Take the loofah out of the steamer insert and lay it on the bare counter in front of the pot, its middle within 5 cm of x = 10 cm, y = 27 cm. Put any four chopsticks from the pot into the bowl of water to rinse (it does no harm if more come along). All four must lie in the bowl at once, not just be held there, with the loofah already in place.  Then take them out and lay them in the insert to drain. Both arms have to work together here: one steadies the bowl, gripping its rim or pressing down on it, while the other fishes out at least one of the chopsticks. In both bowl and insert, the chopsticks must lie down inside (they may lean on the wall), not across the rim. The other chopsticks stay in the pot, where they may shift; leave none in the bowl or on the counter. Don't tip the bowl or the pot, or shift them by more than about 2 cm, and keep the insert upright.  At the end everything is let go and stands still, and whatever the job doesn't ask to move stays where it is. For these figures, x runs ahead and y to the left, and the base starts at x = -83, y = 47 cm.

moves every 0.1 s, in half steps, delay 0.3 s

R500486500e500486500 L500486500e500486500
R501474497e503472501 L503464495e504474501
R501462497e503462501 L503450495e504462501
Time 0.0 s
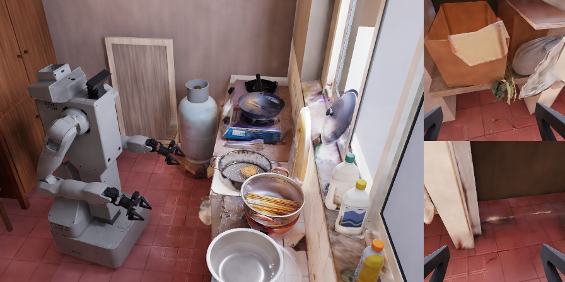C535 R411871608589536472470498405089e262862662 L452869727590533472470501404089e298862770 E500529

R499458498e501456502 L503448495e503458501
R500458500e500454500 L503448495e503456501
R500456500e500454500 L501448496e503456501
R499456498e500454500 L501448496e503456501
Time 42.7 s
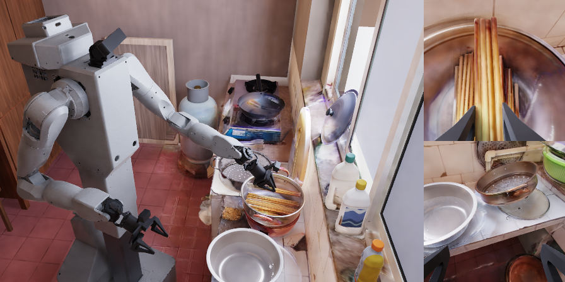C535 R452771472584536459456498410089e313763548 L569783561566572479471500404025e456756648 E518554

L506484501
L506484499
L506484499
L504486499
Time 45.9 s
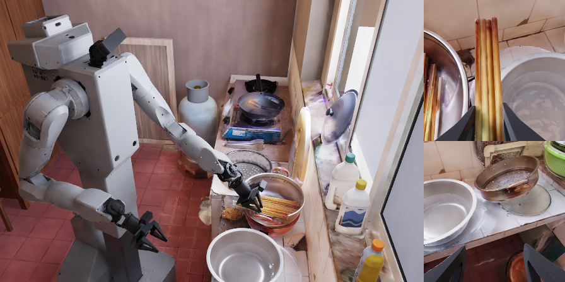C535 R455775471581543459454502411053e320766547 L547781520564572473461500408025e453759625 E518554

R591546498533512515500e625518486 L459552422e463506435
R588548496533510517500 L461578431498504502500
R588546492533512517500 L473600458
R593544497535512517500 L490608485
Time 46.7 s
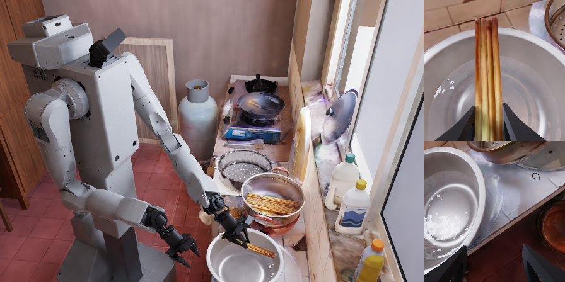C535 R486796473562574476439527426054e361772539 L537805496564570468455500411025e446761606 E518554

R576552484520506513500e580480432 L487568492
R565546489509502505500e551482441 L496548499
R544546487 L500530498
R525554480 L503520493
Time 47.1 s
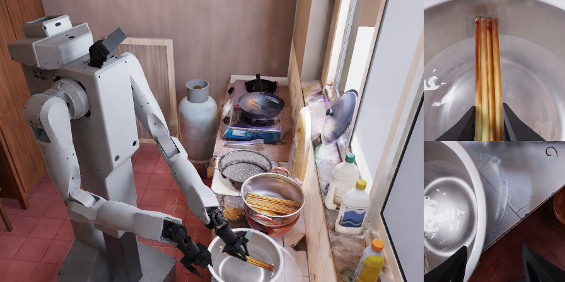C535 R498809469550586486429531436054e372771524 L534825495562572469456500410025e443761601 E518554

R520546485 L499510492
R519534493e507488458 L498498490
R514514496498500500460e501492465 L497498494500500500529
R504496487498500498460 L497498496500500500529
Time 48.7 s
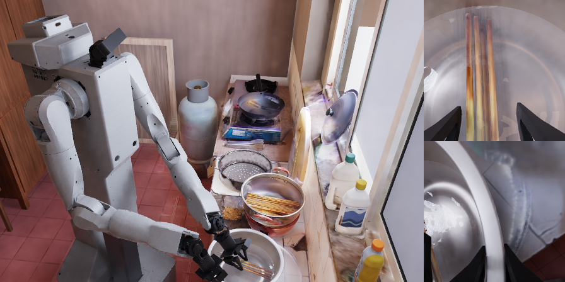C535 R507822468550586488429532437018e379768511 L532829494553578466453494412053e444760599 E518554

R502498502 L506472511497510533500
Re494492475 L505472507497510529500e544476511
R500496502e493492471 L508474509498508525500e549474512
R500496498 L514480514499506516500
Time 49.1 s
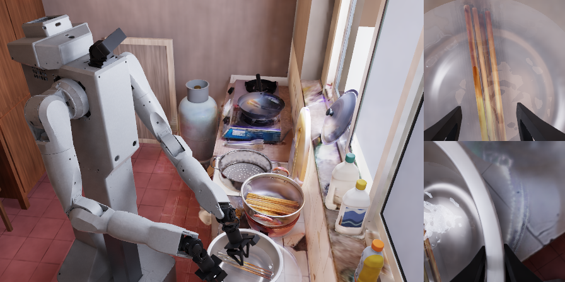C535 R507822468550586488430531436017e378767508 L532825496530587461449480416053e450757601 E518554

L512486512500504510500
R501498504 L504496510501502506500
L501500504e511492506
L496502503e509494507
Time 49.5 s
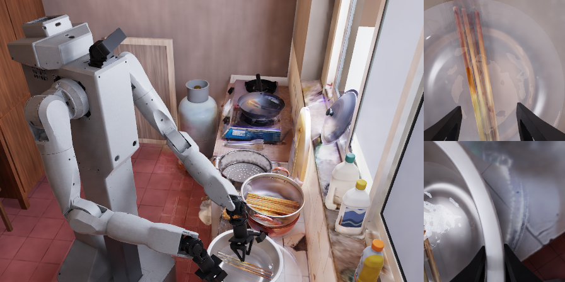C535 R507822467549586488430531436018e377767506 L534819496517589457448471419053e456754602 E518554

L501500508
L509494507
L503500504
hold
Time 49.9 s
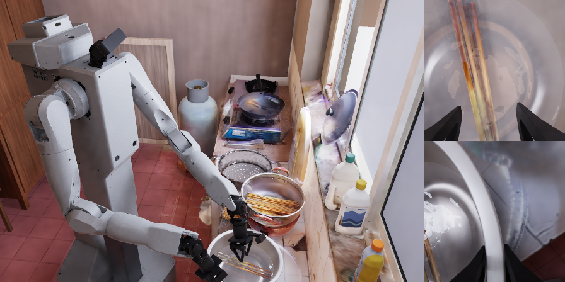C535 R507822467549586487430531436017e377767506 L532821496515589458448470420053e458754603 E518554

L500496500
L500496500
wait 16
L499510496
L499524494500498500500
L496542490
L492552487500498502500e509484478
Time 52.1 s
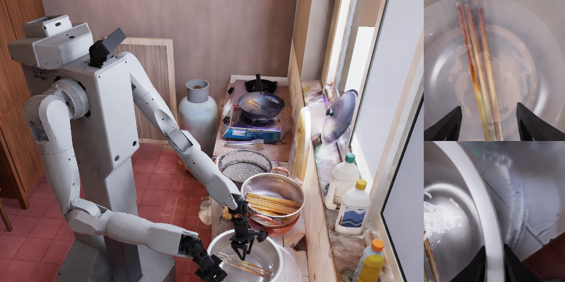C535 R507822467549586487429531436017e377767506 L533821497515589458449471419053e458753603 E518554

L487548480e510482474
L495538481
L501526484
L497522484
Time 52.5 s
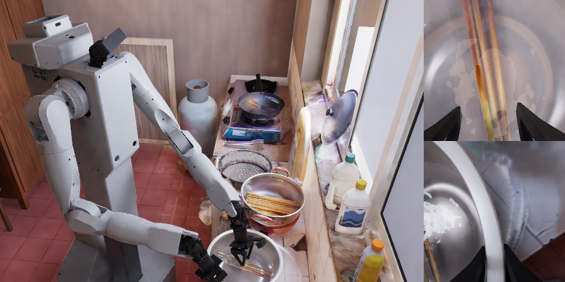C535 R507822467549586487429531436017e377767506 L531833496514590458450470419053e459752600 E518554

L492512487500500500495
L492502491500500500495
L495498497500500500492
L498498498500500500492
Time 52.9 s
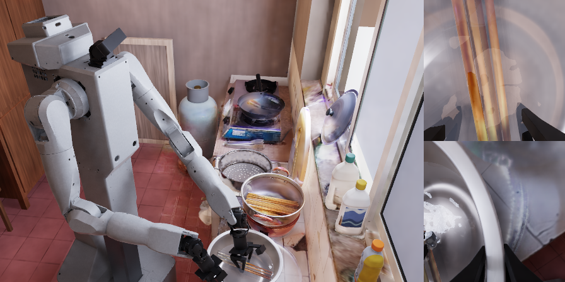C535 R507822467549586487429531436017e377767506 L532838494515590458451470418052e460750595 E518554

L496500501500500500492
L496500501500500500492
L498500500502502500492
L500498500502502500492
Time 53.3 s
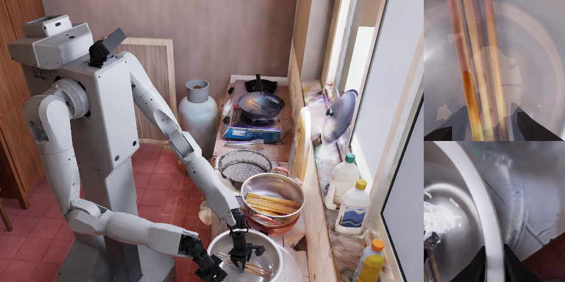C535 R507822467549586487429531436017e377767506 L532838494515590458451470418039e459749595 E518554

L498496498500500500492
L500496498500500500492
L498500502500500500492
L500498500500500500492
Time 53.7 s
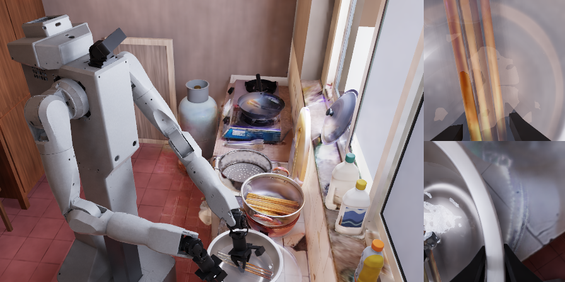C535 R507822467549586487429531436017e377767506 L532838493515589458451470418027e459749594 E518554

L500498502500500500492
L500496500500500500493
L500498502500500500494
L500496500500500500495
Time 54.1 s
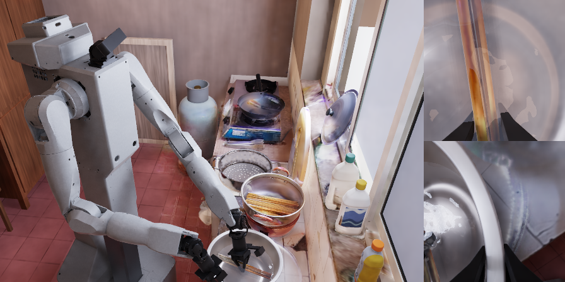C535 R507822467549586487429531436017e377767506 L531837492515589457450470419016e459749594 E518554

L500496500500500500495
L500486500500500500506
L498476500500500500506
L500458502504498497500
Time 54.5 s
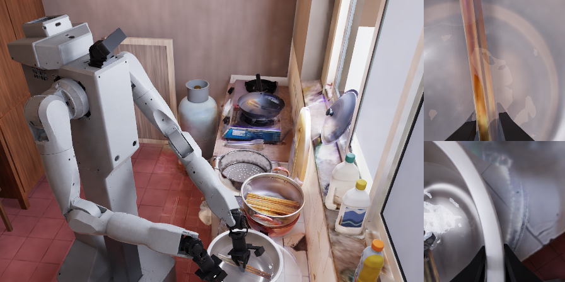C535 R507822467549586487429531436017e377767506 L532837492516589457450470419013e459750595 E518554

L501448504505496493500e505504532
R500496500 L496426503508494489500e502508536
L503406508510494484500
L503394506510492484500
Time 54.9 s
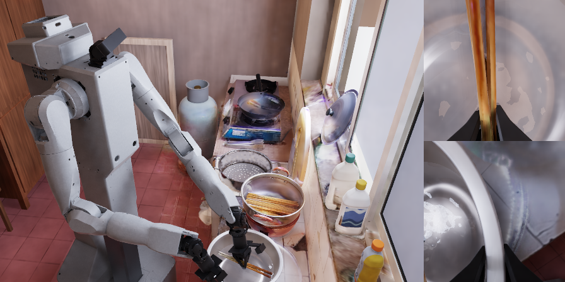C535 R507822467549586487429531436017e377767506 L532830493519590462451475416013e459751597 E518554

L499396504512492484500
L498400511513492482500
L496402515511492482500
L503410530504496487500
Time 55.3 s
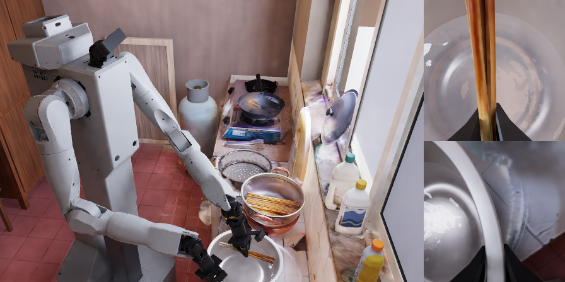C535 R507822467549586487429531436017e377767506 L535811496534590474455491411013e458753601 E518554

L507414543499500492500e423536486
L502438552497500496500e445510513
L492460550496502501500
R502492498 L496462535
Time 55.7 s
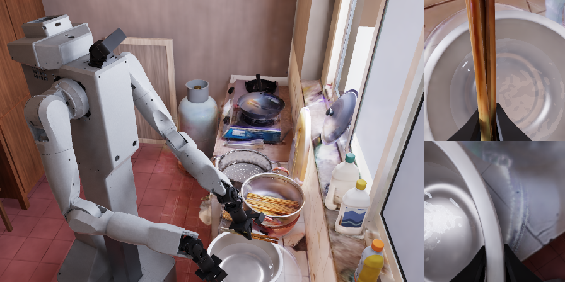C535 R507822467549586487429531436017e377766506 L540790504546587480459501409013e454755603 E518554

R502494500e506476499 L519468545501496496500e508482537
R502492498 L512478522
L498490502
L491498495
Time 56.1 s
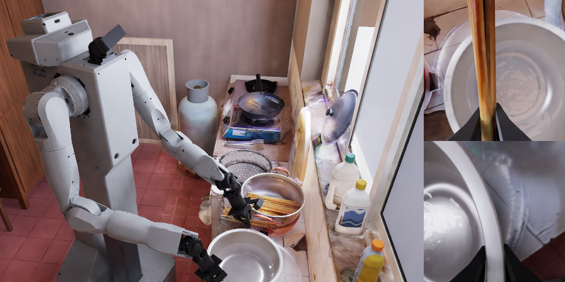C535 R507822468549586488429532437017e377763505 L539785512546586479458500409013e449756608 E518554

L493500495
L495498497
L495498497
L497496496
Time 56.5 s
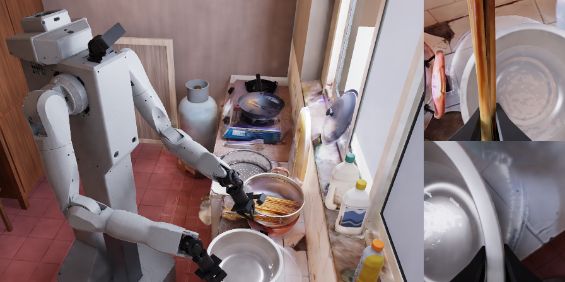C535 R507822468549586488429531437017e377762505 L540783514547586480459501409013e449755609 E518554

L498496498
L498496498
hold
hold
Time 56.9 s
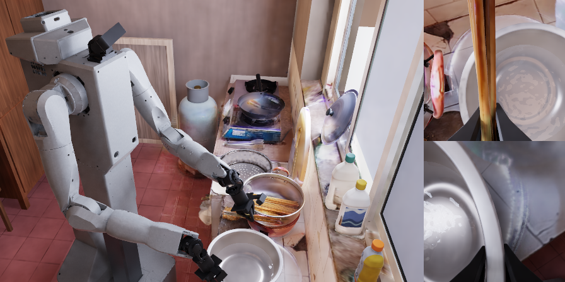C535 R507822468549586488430531436017e377762505 L540783513547586479458501409012e449755609 E518554

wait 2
R502496500
R502496500
R502494500
R500496500
hold
R500498500500500500538 L504496514
R500496500500500500538 L509496529
R499498504502500502526 L521496566
R497502505502500502507 L535498602504496499500
R497502505e493494483 L547496626504492499500
R499498504e493492479 L546496630504492499500
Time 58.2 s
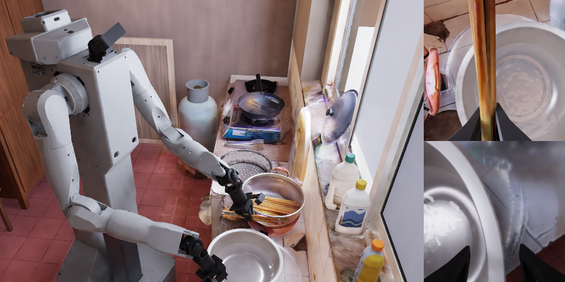C535 R507822466550586486429531436054e377762505 L539783515545586476456498410012e451755614 E518554

R491488497 L539496625504494499500
R487476492 L539496625504494497500
R475454508 L535498626504494499500e524466620
R460440519 L529500627504494499500e525456626
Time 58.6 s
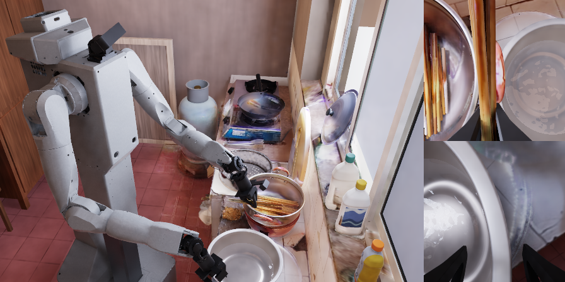C535 R507822467549586487429531437054e376762504 L546782538546586479460499408012e454754632 E518554

R438440518 L526498636e520450633
R427440510e423504486 L526496650504494497500e510448636
R421450499e419498473 L522502659504492501500e502442637
R421460490 L515504658505492503500e497436634
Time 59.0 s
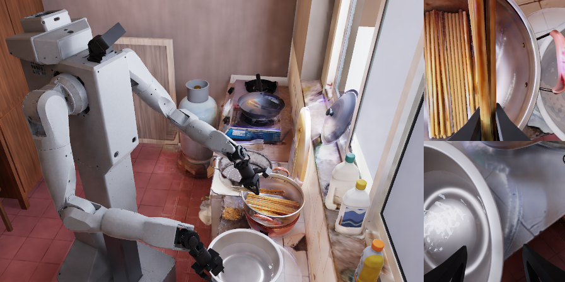C535 R501809467550585486429531437054e369763503 L550782557546586480462498407012e457749652 E518554

R442474493 L507504655505492503500e493430631
R462488506 L503506654505492503500e491422629
R484498515e474486462 L496508653507492503500e486414628
R497502517e480482453 L493510655507492503500e484404624
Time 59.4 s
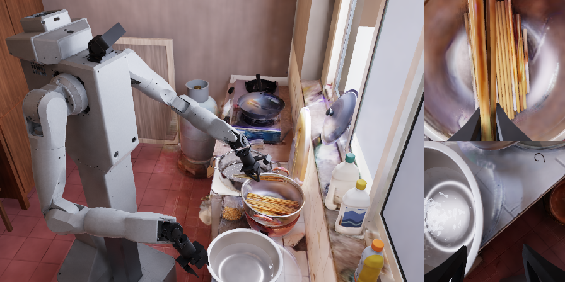C535 R487799463550585485429531437054e357763500 L553784581545587482466498406012e457740673 E518554

R494502503 L491508655507492503500e483396620
R498492488 L487510658505492503500e480390615
R502494502 L488510662505492503500e479384609
R502500510e494484464 L486510664507492503500e478378601
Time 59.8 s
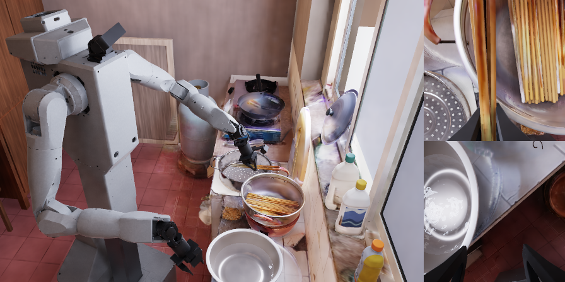C535 R484800466549586487429531436054e352762497 L551786603543589485470498405012e455727692 E518554

R502500510e491480459 L484516663507492503500e480378588
R497496494 L484520661507492505500e484378576
R500490486 L485548644508494509500e486416551
R501498504 L486574628510494511500e486458527
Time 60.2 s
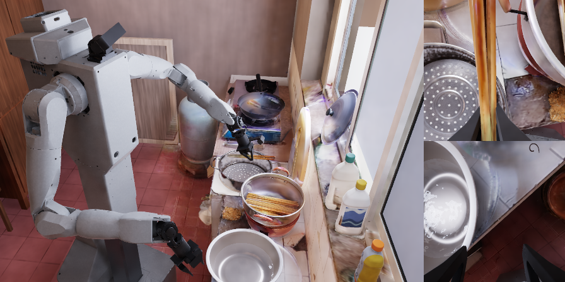C535 R485801469549586489430532436054e352761493 L549788627542590486474498403012e452711707 E518554

R500504512e493484469 L494592588510494511500
R499502506e492482465 L493600534504498512500
R498494490 L494576499500500510500
R502490488 L509540491
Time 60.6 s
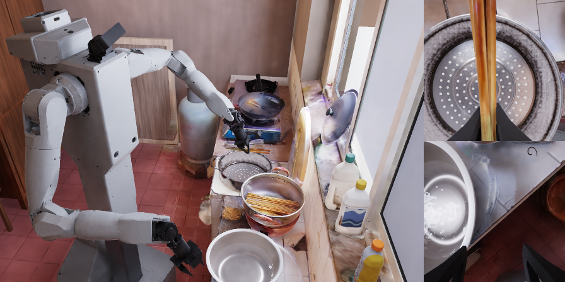C535 R485800467550586488429532437054e352760490 L547801651537592493478502402012e449703713 E518554

R501498504 L517504495
R497502509e495490485 L520486501
R499502506e496490486 L515488506
R500496498 L511490504
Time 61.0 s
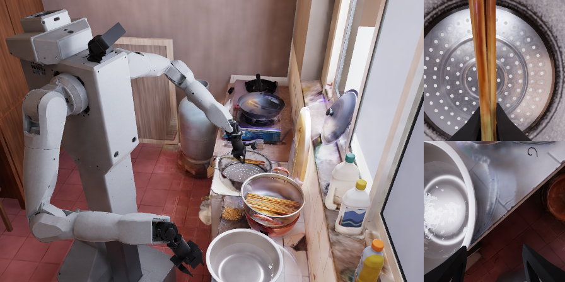C535 R485799466550586487429531437054e351758487 L542814648531595491477498403012e447712710 E518554

R502492498 L511490504
R500496500 L509490505
L507492503
L505492503
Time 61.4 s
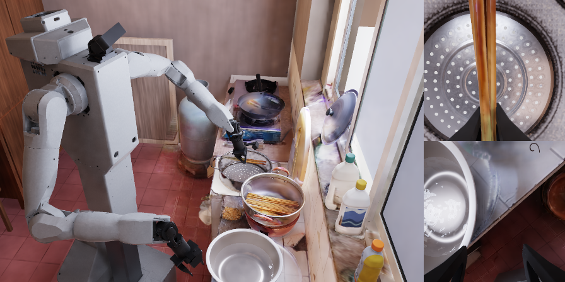C535 R485800466549586487429531436054e351758486 L543814649532594491477499403012e448712709 E518554

L505494503
L503494504
L502496502
hold
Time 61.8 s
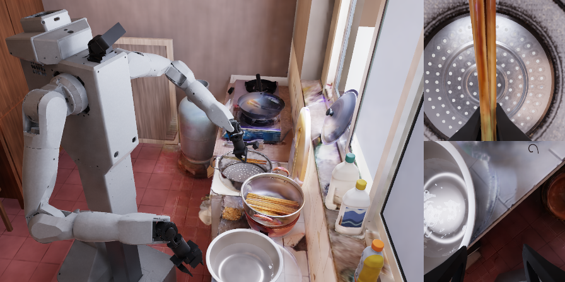C535 R485800466549586487429531436054e351758486 L544813649532594492477499403012e448712709 E518554

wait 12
R500496500
L498508502
L497520505
L497548509
L490578504
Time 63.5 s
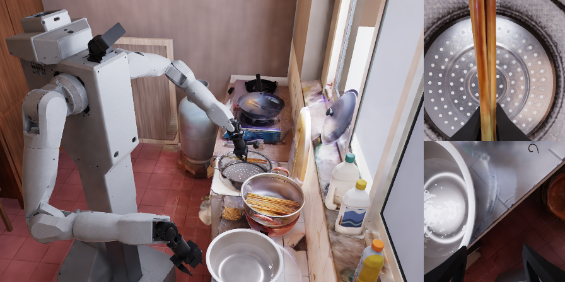C535 R485800466549586487429531436054e351757486 L545813650533594492477500403012e448713709 E518554

L489588498
L492580491
L502554489
L507536493
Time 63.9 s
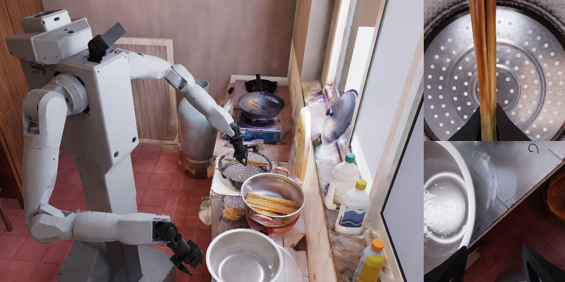C535 R485800466549586487429531437054e351757486 L544827653532594493477501403012e447718705 E518554

L505526495
L505520495
L502510498
L501502496
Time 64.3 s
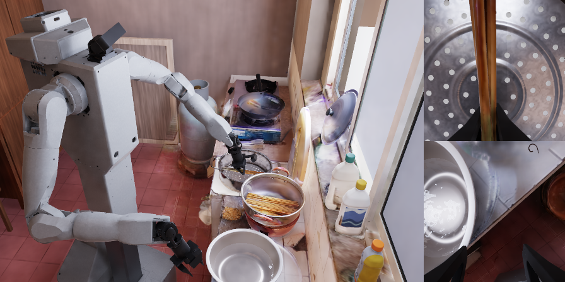C535 R485800466549586487429531437054e351757486 L543837651532594492477500403012e446725700 E518554

L497500496500500502524
L497498494500500500524
L499496494498500500516
hold
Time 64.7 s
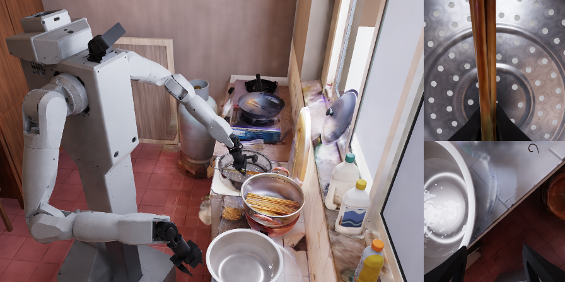C535 R485800466549586487429531437054e351757486 L545838652533594493478500403020e447727699 E518554

hold
hold
hold
L498488500
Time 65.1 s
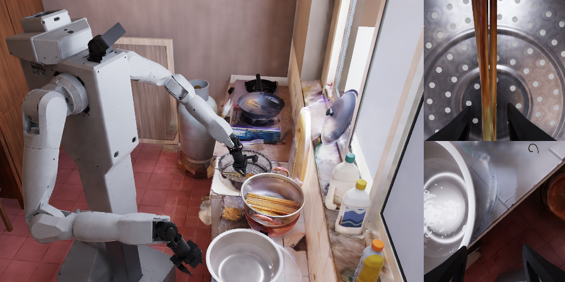C535 R485800466549586487429531437054e351757486 L545838652533594493478500403035e447726700 E518554

L500476500
L498448502
L499424508
L494404515
L485400519
L474410516
L473420519
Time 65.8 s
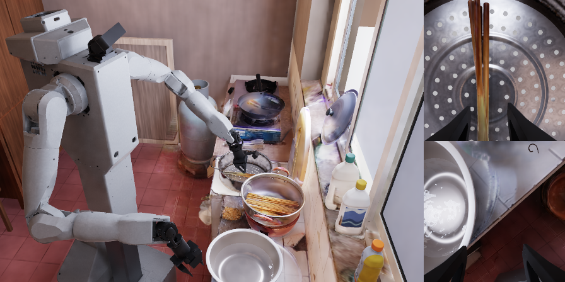C535 R485800466549586487429531437054e351757486 L545825651533594492479499402035e447719705 E518554

L478444516
L486464512
L493482507
L495494505
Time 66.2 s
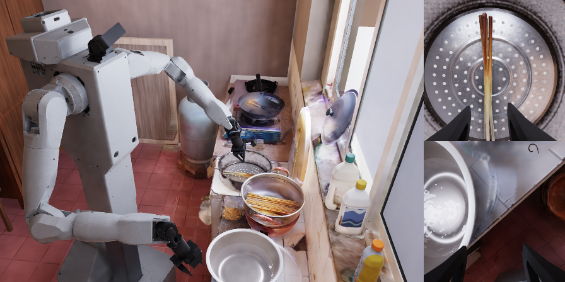C535 R485800466549586487429531437054e351757486 L541808652532594492477499403035e447706713 E518554

L497498505
hold
hold
hold
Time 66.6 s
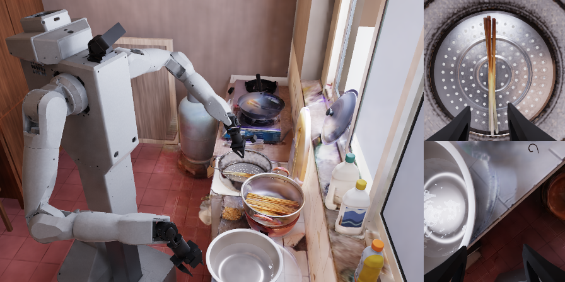C535 R485800466549586487429531437054e351757486 L541806654533594492477500403035e448702715 E518554

hold
hold
hold
hold
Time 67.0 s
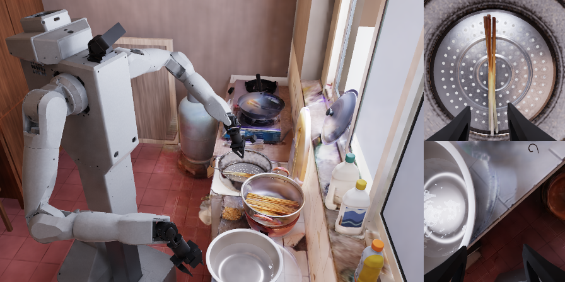C535 R485800466549586487429531437054e351757486 L540807654533594492478500403035e448702715 E518554

hold
hold
hold
hold
